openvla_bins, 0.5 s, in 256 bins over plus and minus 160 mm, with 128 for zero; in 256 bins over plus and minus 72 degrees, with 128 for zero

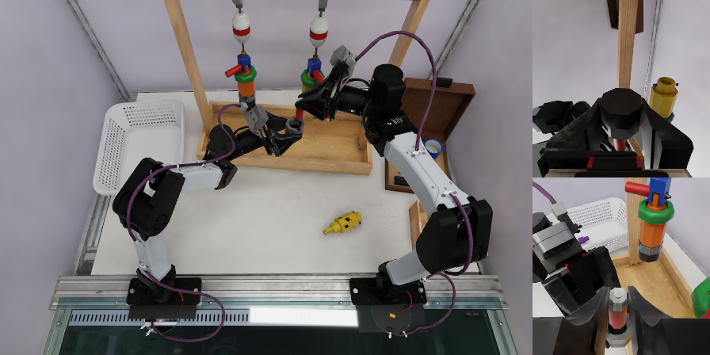R 82 -186 789, -93 -29 20, 36 -80 48, 18. L 73 -129 882, 91 -40 -6, -33 -82 47, 47. Camera 948, -2 -50 -87

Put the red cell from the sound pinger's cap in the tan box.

213 186 146 117 163 157 11 128 128 128 128 128 128 92
